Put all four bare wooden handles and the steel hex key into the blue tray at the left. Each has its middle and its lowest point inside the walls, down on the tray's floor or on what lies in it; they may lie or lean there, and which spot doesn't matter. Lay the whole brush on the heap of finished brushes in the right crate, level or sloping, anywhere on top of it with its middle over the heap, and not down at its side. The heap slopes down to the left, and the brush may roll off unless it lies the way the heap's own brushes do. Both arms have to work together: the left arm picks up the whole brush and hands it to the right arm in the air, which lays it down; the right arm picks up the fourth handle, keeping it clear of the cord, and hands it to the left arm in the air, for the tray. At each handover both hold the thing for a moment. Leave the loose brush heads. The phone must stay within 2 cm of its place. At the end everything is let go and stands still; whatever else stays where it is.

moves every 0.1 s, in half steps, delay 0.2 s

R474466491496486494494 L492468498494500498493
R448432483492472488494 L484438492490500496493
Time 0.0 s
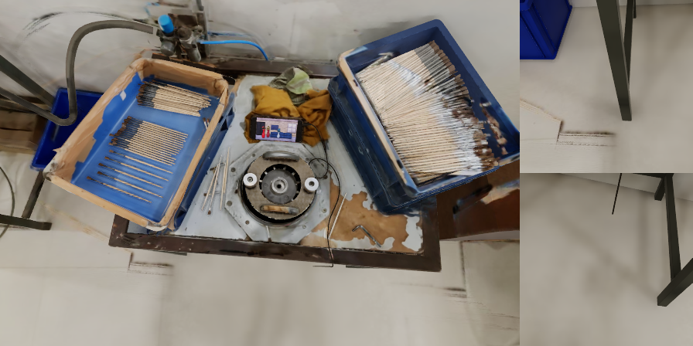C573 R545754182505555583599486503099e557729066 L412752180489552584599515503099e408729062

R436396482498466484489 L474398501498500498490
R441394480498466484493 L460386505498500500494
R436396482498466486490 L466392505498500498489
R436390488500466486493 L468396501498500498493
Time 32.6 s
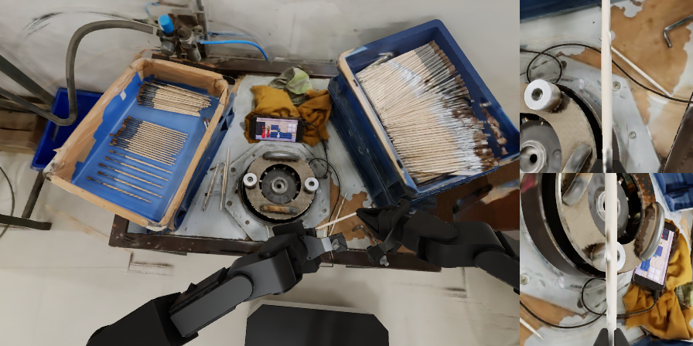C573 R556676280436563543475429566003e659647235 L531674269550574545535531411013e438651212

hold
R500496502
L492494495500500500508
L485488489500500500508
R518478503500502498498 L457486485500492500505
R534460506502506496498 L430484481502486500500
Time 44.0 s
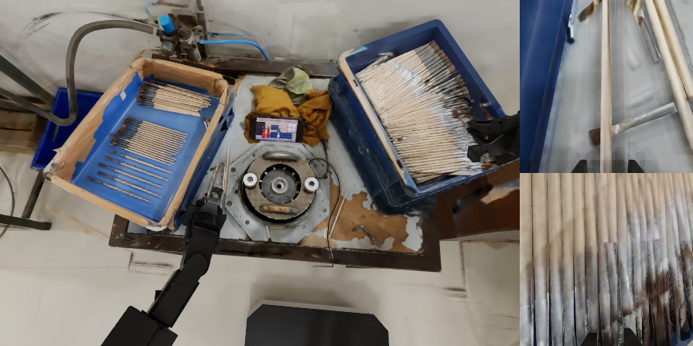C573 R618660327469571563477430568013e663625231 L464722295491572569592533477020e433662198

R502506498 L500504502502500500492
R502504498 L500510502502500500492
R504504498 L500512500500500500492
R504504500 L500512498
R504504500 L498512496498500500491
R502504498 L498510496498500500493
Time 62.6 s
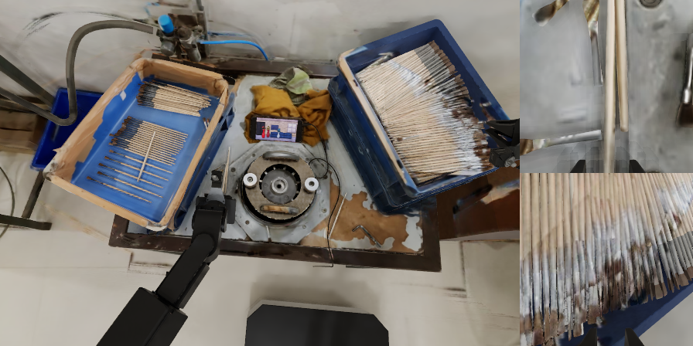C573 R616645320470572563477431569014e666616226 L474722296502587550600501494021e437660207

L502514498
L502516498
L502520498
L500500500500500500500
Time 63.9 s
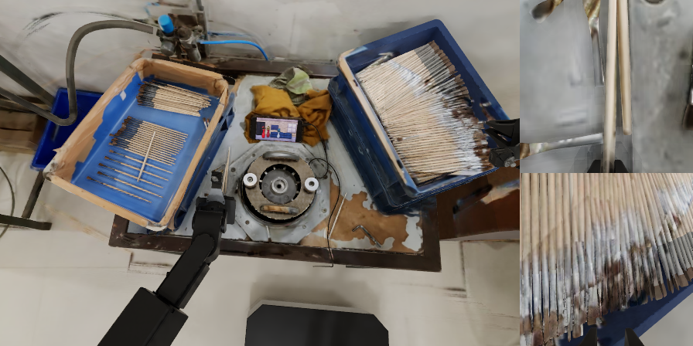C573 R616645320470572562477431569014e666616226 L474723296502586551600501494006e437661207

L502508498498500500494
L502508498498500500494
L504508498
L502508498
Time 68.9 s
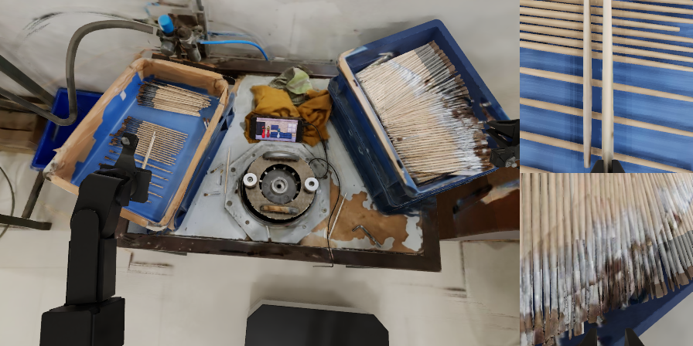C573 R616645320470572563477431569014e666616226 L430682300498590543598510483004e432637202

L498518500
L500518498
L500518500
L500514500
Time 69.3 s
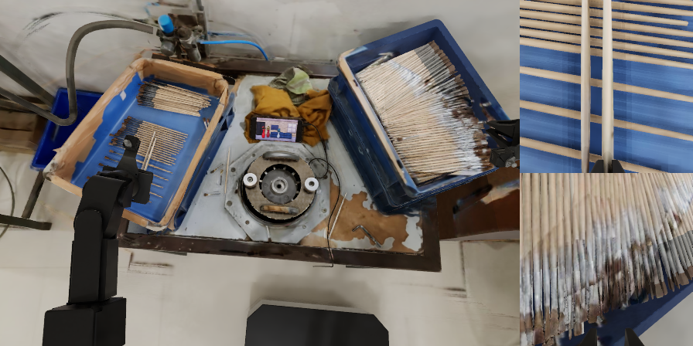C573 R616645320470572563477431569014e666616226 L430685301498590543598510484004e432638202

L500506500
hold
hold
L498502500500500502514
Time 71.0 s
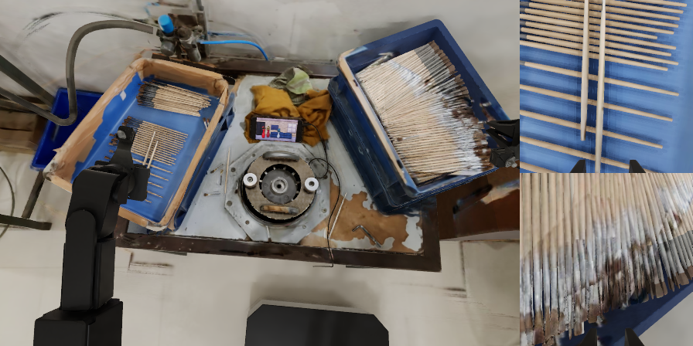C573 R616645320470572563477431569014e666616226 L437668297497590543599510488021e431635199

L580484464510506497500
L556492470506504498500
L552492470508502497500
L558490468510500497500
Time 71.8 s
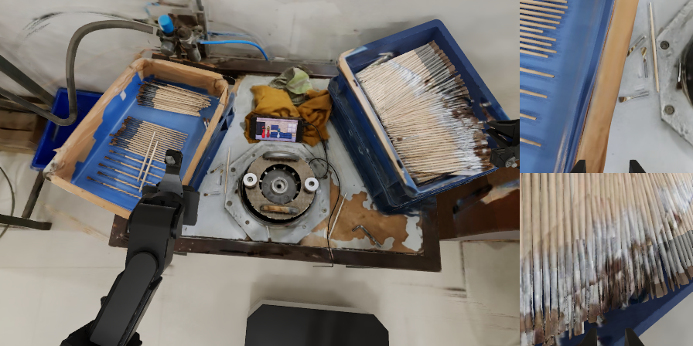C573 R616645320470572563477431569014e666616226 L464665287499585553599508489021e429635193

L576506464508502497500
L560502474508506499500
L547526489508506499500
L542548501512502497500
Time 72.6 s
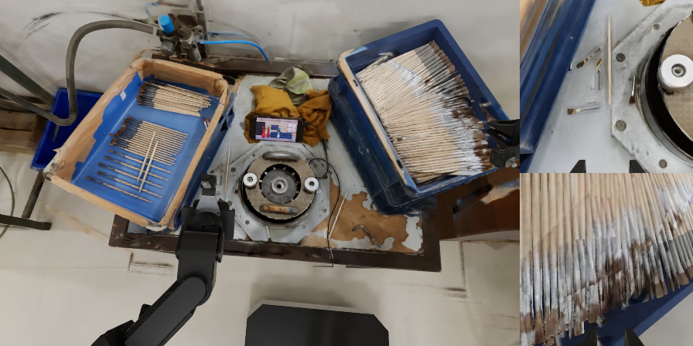C573 R616645320470572563477431569014e666616226 L478677284501578562600504494021e430639196

L495574516504498496500
L493560513
L493556515500498498500
L492558523506498496500
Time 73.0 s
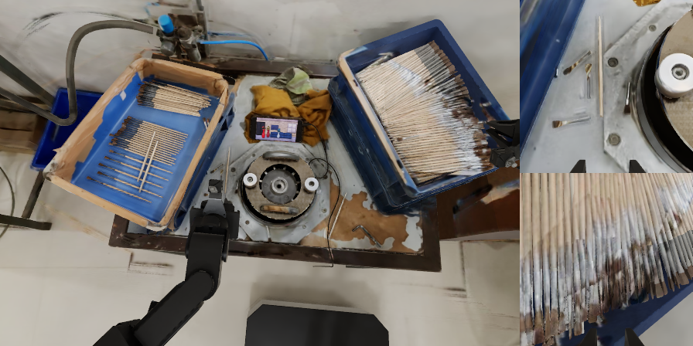C573 R616645320470572563477431569014e666616226 L478687288502575566600503494021e430643198

L489578521502496496500
L489558515
L494550523500498498500
L494552534
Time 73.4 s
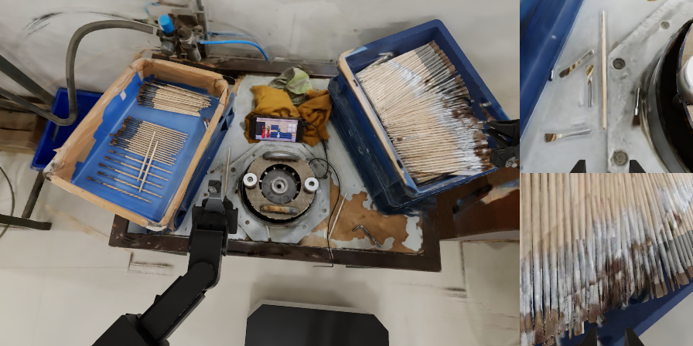C573 R616645320470572563477431569014e666616226 L477698293502571570600502495021e432648201

L495568536500496498500
L495562536
L496550532
L494536530
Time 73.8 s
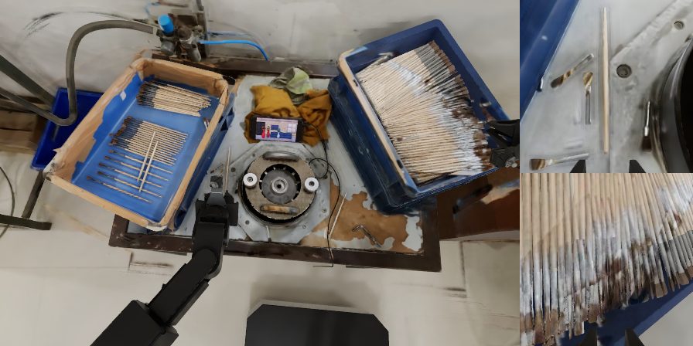C573 R616645320470572563477431569014e666616226 L477708299503570571600501495021e434652205

L494530525
L495524520
L495522512
L496520506
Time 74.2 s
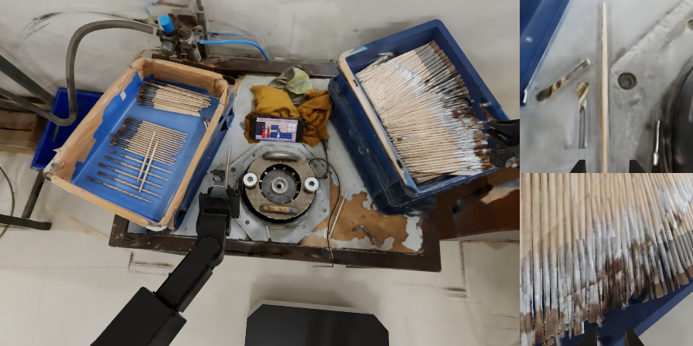C573 R616645320470572563477431569014e666616226 L477714304503571571600501496021e437656209

L498520500
L498518500
L500516502
L500518502
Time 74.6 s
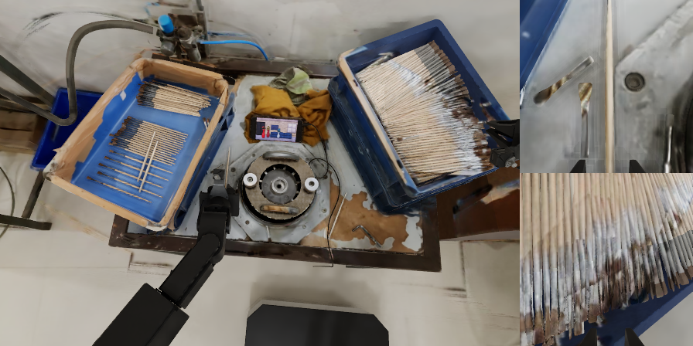C573 R616645320470572563477431569014e666616226 L477717305502571571600501496021e438657210

L498514502
L500508500
hold
hold
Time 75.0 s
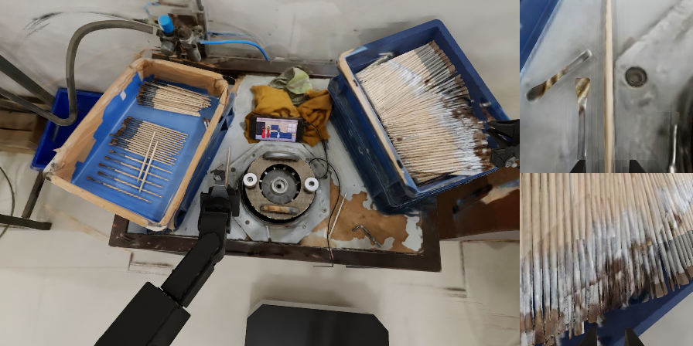C573 R616645320470572563477431569014e666616226 L477720305502571570600501496021e439659211

hold
L500506500
L498510500
L496512498
L496512498
L498510500
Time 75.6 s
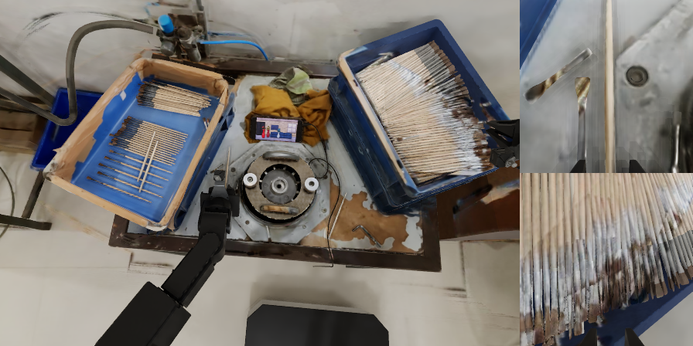C573 R616645320470572563477431569014e666616226 L476721305502571571600501496021e439659211

L500512500
L500512500
L500500500
hold
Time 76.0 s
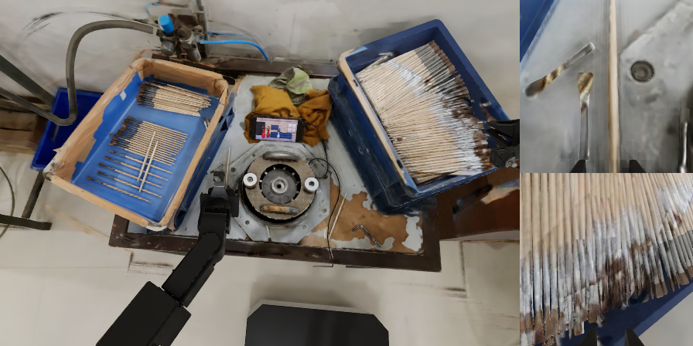C573 R616645320470572563477431569014e666616226 L476722305502570571600501496021e439659211

hold
hold
L500504502502500500488
L500508502502500500488
L500510500500500500493
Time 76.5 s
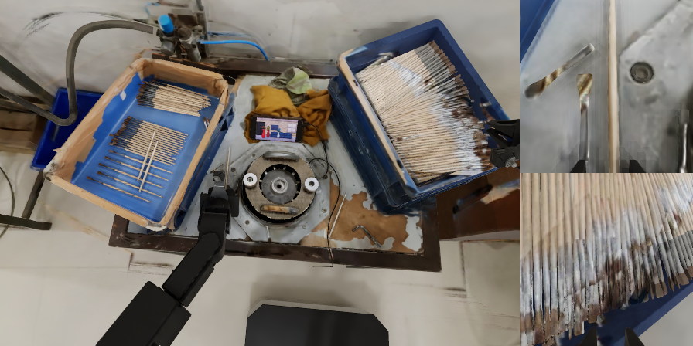C573 R616645320470572563477431569014e666616226 L476722305503570571600501496015e439660211

L496512498
L496512498
L494512496
L494512496498498500493
L494512496498498500493
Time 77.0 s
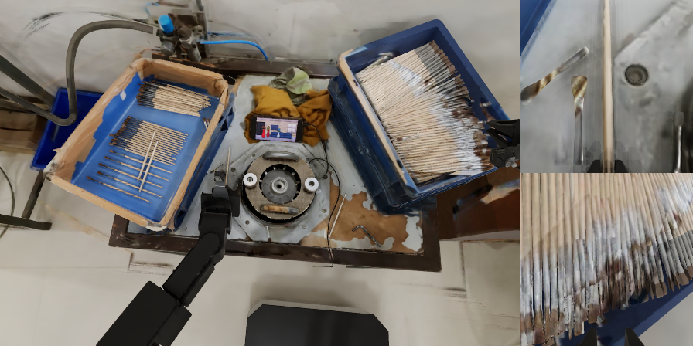C573 R616645320470572563477431569014e666616226 L477722306503570572600500495007e439660211

L494512496
L494512496
L494512496
L494512496
L494512496
L494512496
L494512496
L494512496
L494512496
L494512496
L494512496
R475504482500490496500 L494498496
R451508465499482492500 L494484496
R434510453499476490500 L496470498
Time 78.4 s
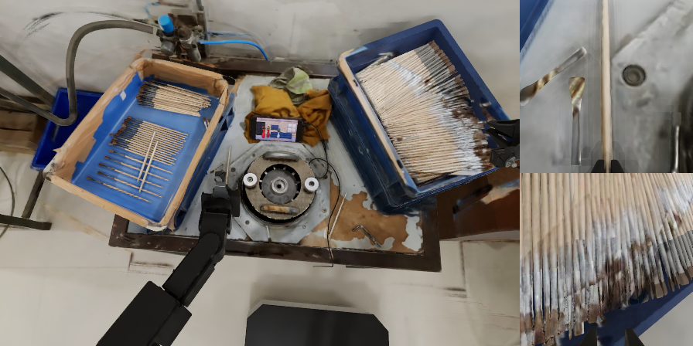C573 R614645318469572562474431568014e666616226 L477722306503570571600501495003e439660211

R456508467500484494500 L496470500
R456508467500484494500 L499454486
R447510460499480492500 L494436468
R432512451499474490500 L493420458
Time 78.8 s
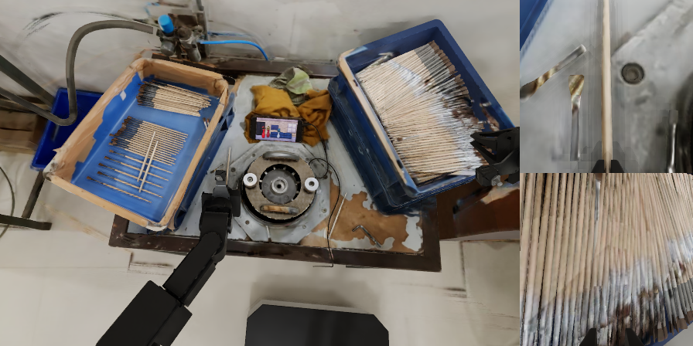C573 R606646311465574558464433564014e666616226 L478720303502572570600501496003e438658209

R449510466500482494500 L492436475
R450510468500484494500 L500436474
R439510460499480492500 L501432464
R422512449499474490500 L499412458
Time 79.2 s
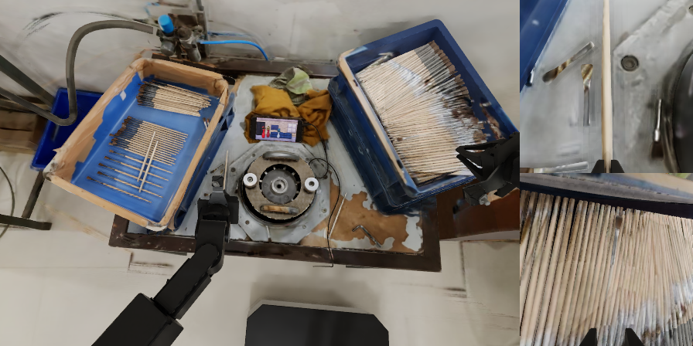C573 R599648306463575554456434561014e665616227 L477712298502572570600501496003e435653205

R437510462499480492500 L498430472504502500498
R439510462500480494500 L504432478
R437510458499478492500 L504424476502502498498
R426512449499474490500e467476510 L504404474504504500498
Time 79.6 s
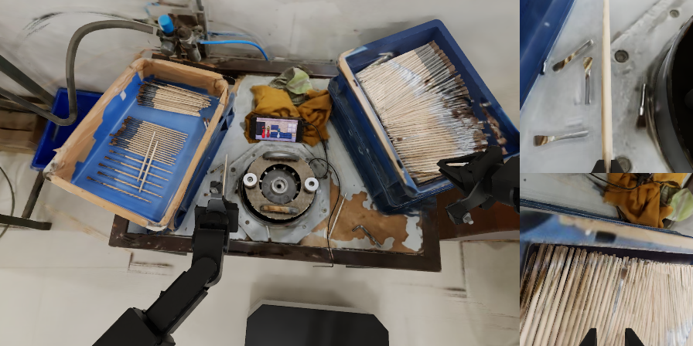C573 R590650299460577549446437555014e663615228 L478702292502573569600501496003e432649200

R439506462499480492500e470472508 L499426482e486484471
R447504464501480492500 L503430482e490488475
R443508462501478492500 L502432474500502498498
R431518455501474488500 L506416470
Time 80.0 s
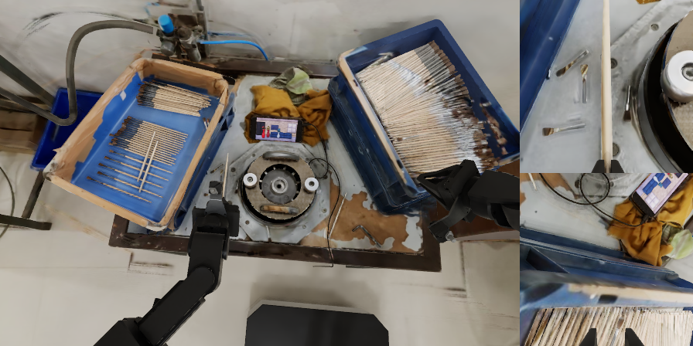C573 R580652292458580543437440549014e659613230 L479689289503572569600501495003e430645197

R441514464499480492500 L497420484508500499498
R452524473499482490500 L489428487504502500498
R460536477497482488500e463488513 L477430486
R450548471495480486500e453488517 L463406493504500500498
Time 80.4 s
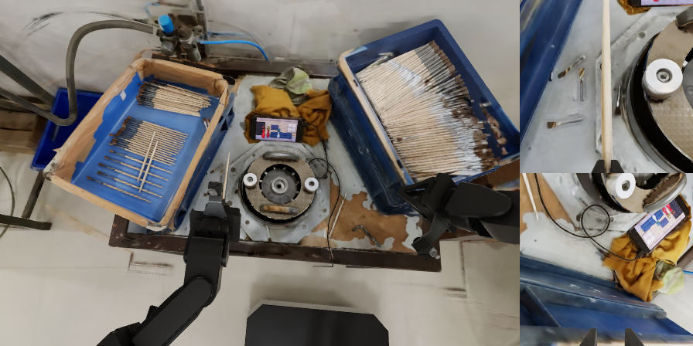C573 R571656285457583537427444540014e653612233 L480678284505575566600501491003e429642194

R462530479499486488500 L470430496
R469534488495492488500 L447458514504496500498
R478554498491496483500 L431472523500498500498
R472574502488496479500 L408466530498494498498
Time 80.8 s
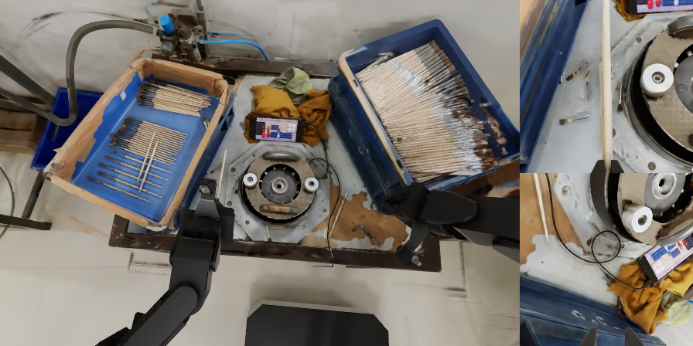C573 R566663282460586531421451536014e647612235 L478668284508574566599502486003e428639192

R476552502491498489500 L425466521502492498498
R488558507491500489500 L426474525504490498498
R497566514491500487500e455504513 L426486525500496498498
R491580515489500483500e441508518 L408484534500494498498
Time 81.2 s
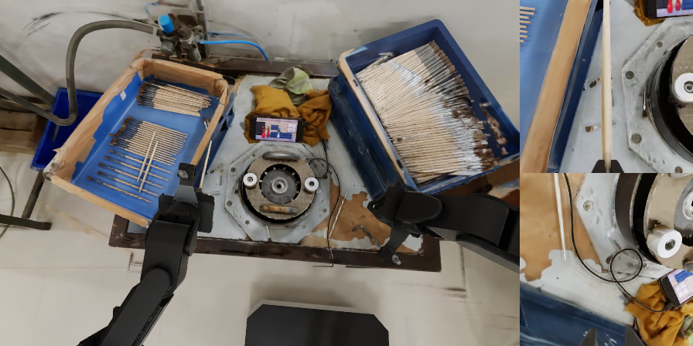C573 R563672283469591526415461536014e639613238 L468666289508576565599502485003e428638190

R495558508493500484500 L428482525502492498498e500508498
R489554511491500491500 L432482527502492496498e500510504
R495566514491500487500 L434492533
R493584515489500483500 L425500541498496498498
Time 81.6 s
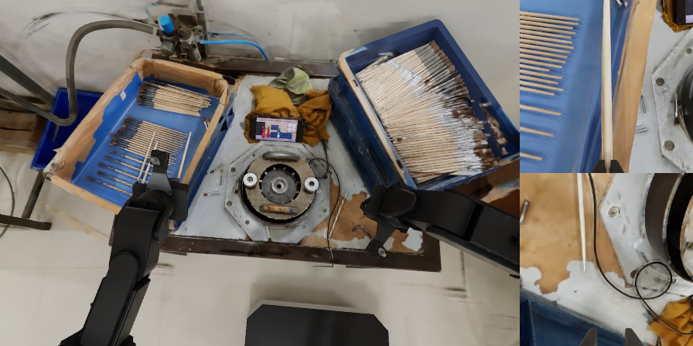C573 R563684285477595520412471538014e632615241 L455664294508576565599502485003e428639190

R488562507491498489500 L446494528
R491558511493500488500 L448504530
R497564516493500486500 L450520532502500500498
R493580515489500483500 L441532538
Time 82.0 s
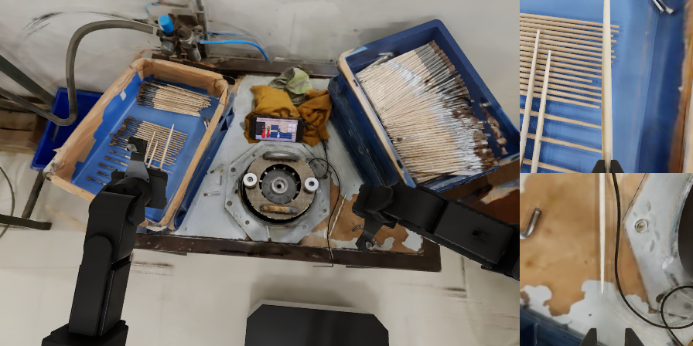C573 R563697288487598514409482539014e622619244 L444667301509577563599502485003e429640194

R490560505491500489500e440522508 L456524525
R491548509497502492500 L473538516
R495544510498502494500 L487548513
R493550511 L493562509
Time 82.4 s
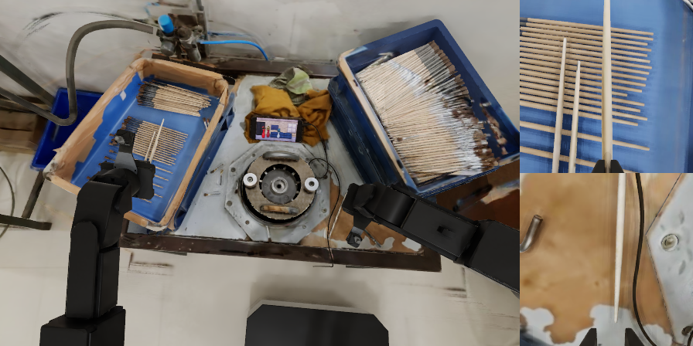C573 R563707289493599509408490539014e614623245 L437671306508576564599501486003e430641197

R488550501496500496500 L497552508
R490538501 L494536506
R492526505 L494528504
R492522501 L494526500
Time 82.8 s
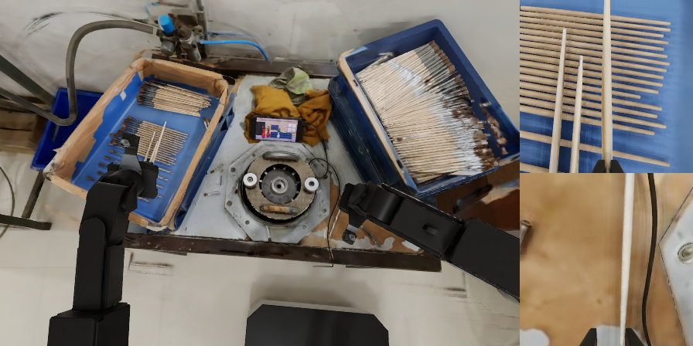C573 R563715290495600507409493540014e611627246 L436680308508577564599501486003e431643199

R492522499 L498522500
R490522497e494526502 L498520500e502516502
R490520497e494526502 L500518500e502516504
R483520493 L502512504
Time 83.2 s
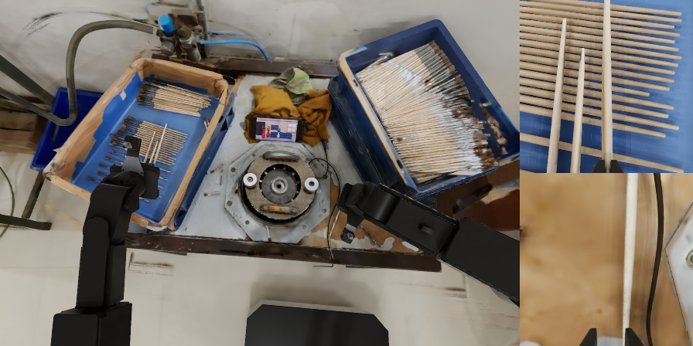C573 R564718291497600508408494540014e610630246 L436686307507578563599502486003e431645200

R488516497 L498506504
R490508501 L496502502
R490506499
R490504499 L498496502
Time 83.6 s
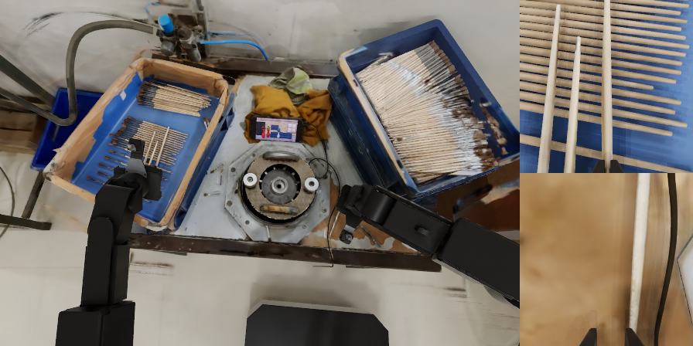C573 R563720290496600507409494540014e610632246 L436688308508578563599502486003e431646200

R488504499 L498496502
R488504499 L498496502
R490504499 L498496500
R490504499 L498496502
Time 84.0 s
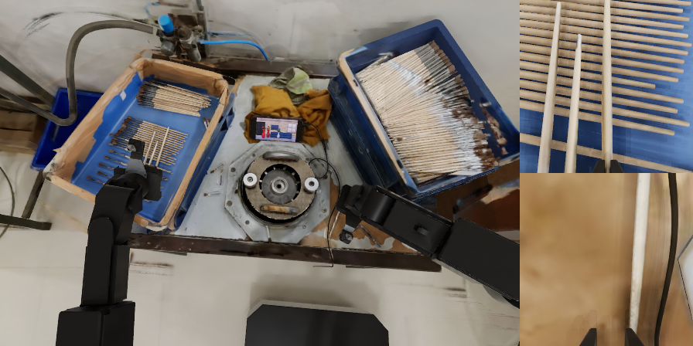C573 R563720291496600507409494540014e610632246 L436688308508578563599502486003e431647200

R492504499
R492504497
R492504497
R490504497
R492504497
R492504497
R492504497
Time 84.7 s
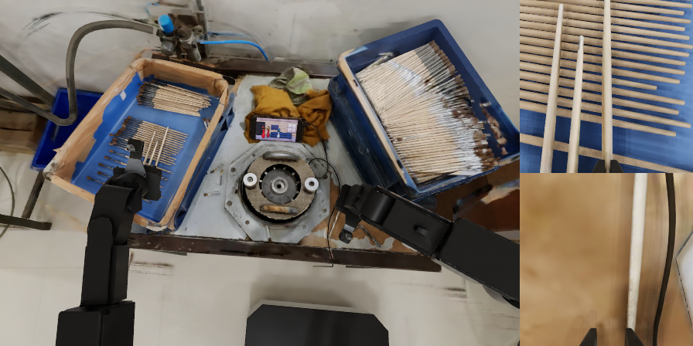C573 R563720291496600507409494540014e609632246 L436688308508577563599501486003e431647200

R492504497
R492504497
R492502497
R494500498
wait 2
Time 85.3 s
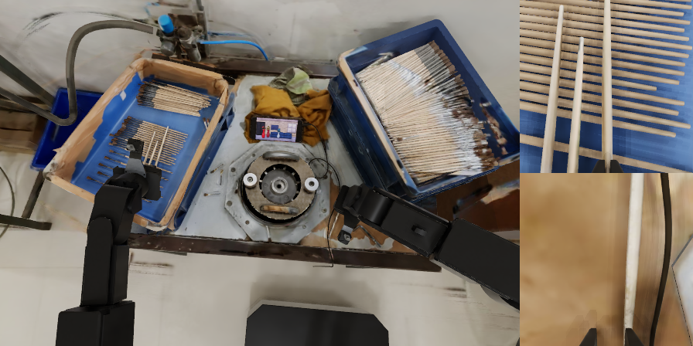C573 R562721290496600507408494540014e609633246 L436688308508577563599501486003e431647200

hold
R494500502
R488502505502498500500
R486502505
R492510501
R500514502
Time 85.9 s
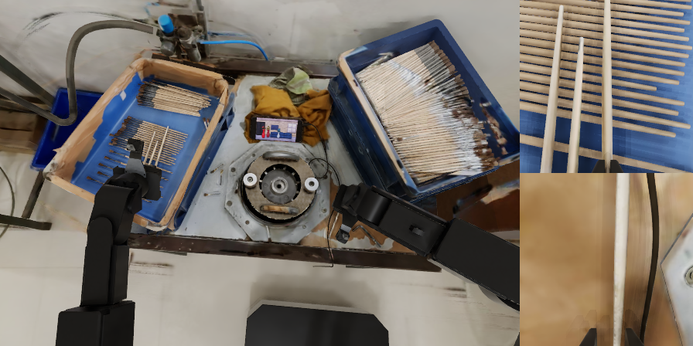C573 R560721291496600508408493539014e608633246 L436688308508577563599501486003e431647200

R504514500
R504512500
R504512502
R504512502
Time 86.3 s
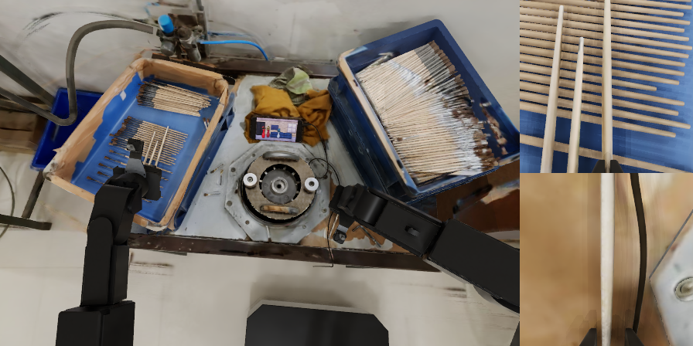C573 R559722291495600508408492539014e606634246 L436688308508577563599501486003e431647200

R504514500
R504512500e504518502
R504516500e504522502
R500500500500500500500
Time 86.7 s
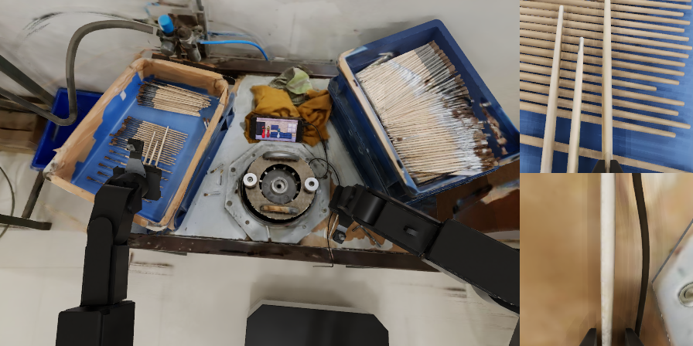C573 R560723292496600509408493538014e606635246 L436688308508577563599501486002e431647200

R500500500
hold
hold
R502504500
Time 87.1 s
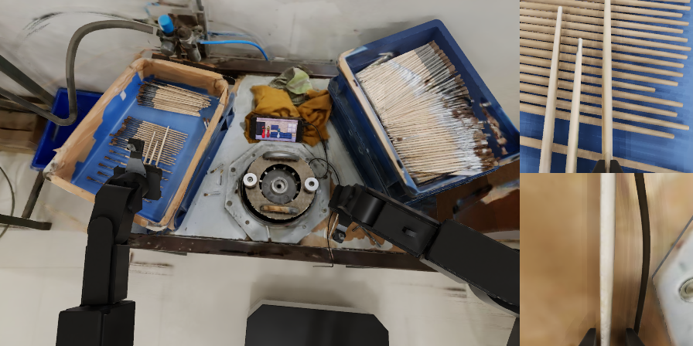C573 R559723292496599509408493538014e607636246 L436688308508577563599501486002e432647200

R502506500
R502506500500500500494
R502506498500500500494
R502506498500500500489
R502508498498500500493
R502508498
R502506498
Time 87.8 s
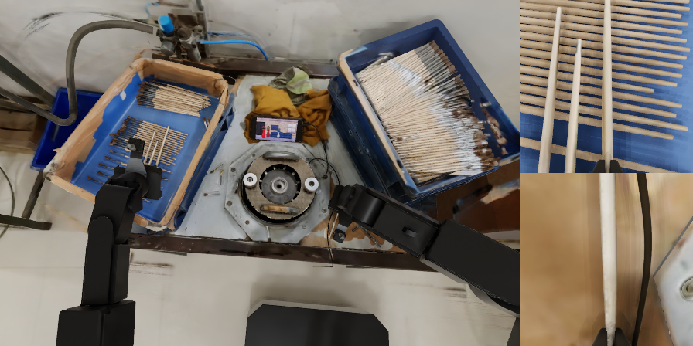C573 R559724292496599509408493538003e607636246 L436688308508577563599501486002e432647200

R502506498
R502506498
R502506498
R502506498
R502506498
R502506498
R502506498
R502506498
R502506498
R502506498
R502484498 L500500498498500500514
R502462498 L500500500498500500512
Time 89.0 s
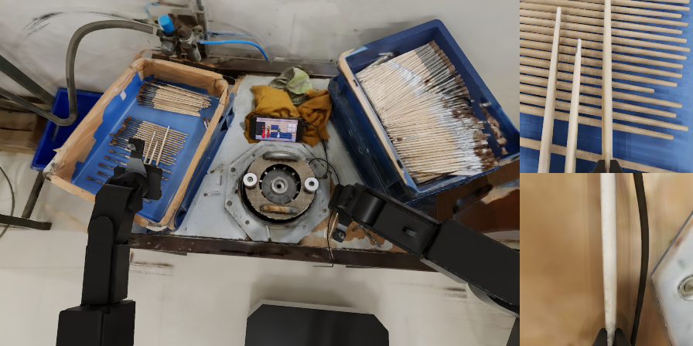C573 R559724292496599509408493538003e607636246 L436688308508577563599501486002e432647200

R499434492 L502486502500500498517
R495410490504500502497 L502474502500500500508
R496412494506500504497 L502468504502500500505
R498434496509506511497 L506442500
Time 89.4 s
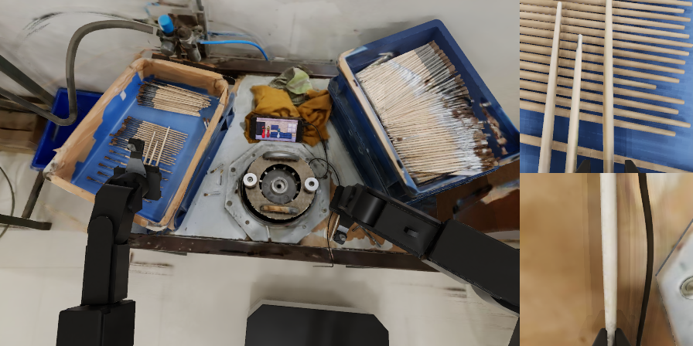C573 R559717289498600508408495539003e608633246 L436688307508579561599501486020e432646200

R500452498513514517497 L508424493
R493458492514516521497 L509410491
R485464481510514521497 L523410484506506498500
R476462478512514523497e556522498 L530420470502506496500
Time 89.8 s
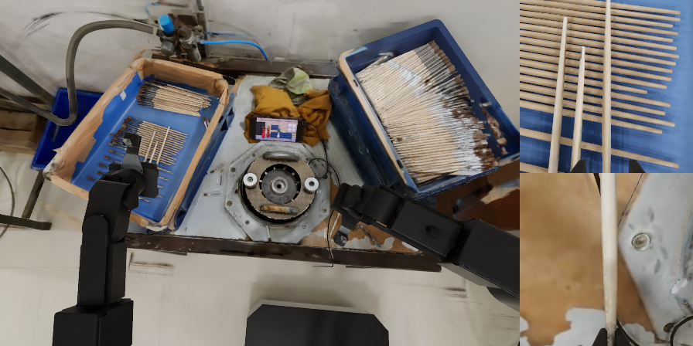C573 R557706290492598519412484545003e616631246 L437678308507579561599501486020e431644200

R479460485512512521497e544502497 L526434468502506498500
R489452491517514519497 L538450467499516490500
R483444487520522523497 L551466462493524480500
R478448479518518525497 L553478460493524482500
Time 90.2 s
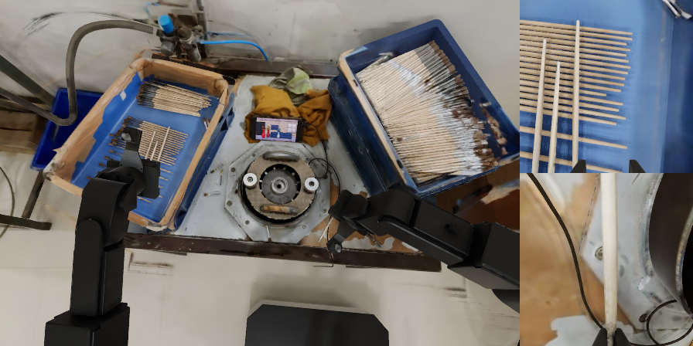C573 R551699287480593532424465554003e625637246 L447667302520580557597493477020e430642198

R480456477516514523497 L553480460493522482500
R489466481511510517497 L540488465493516488500
R493466484513510517497 L540494465493516490500
R489462487515516519497 L553498458491522485500
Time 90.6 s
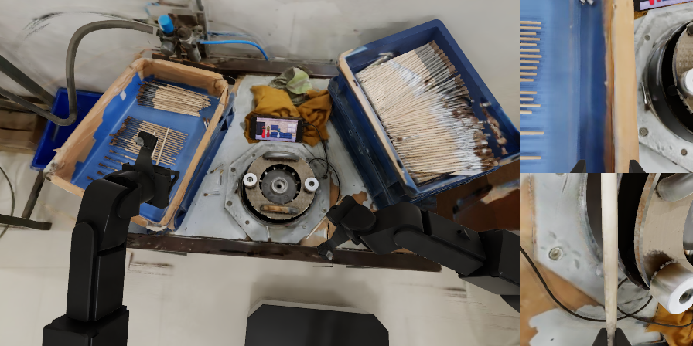C573 R545692284472585545436449557003e630641245 L458665297537579548591479464020e430642197

R493470482511510515497 L542496465493518488500
R484464479511510517497 L542496465493518488500
R481450481516516521497 L555494458491522485500
R482456477511510517497 L546498465493518490500
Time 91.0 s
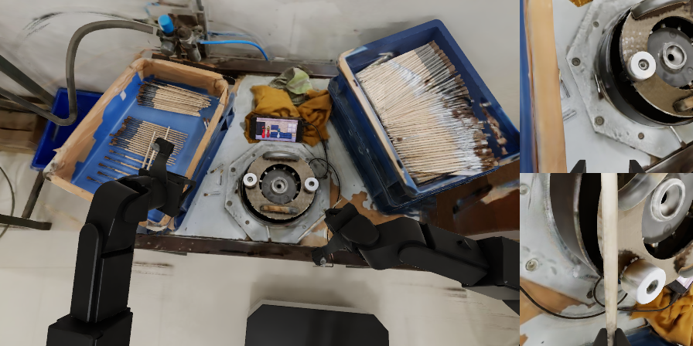C573 R542688283470578555448438558003e632644245 L467665292550577539584468455020e430643197

R480460475513510515497 L550498466493520488500
R474456478515514519497 L561496460491524483500
R472462474513508517497 L550500466493518488500e500488500
R476476476507498510497 L558500466493520488500e502488504
